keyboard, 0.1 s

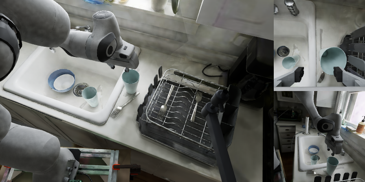R -80 675 531, 13 99 -6, 92 -14 -36, 61. Camera 848, 0 86 51, 100 0 0

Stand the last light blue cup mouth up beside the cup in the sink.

> d3 f9 x32
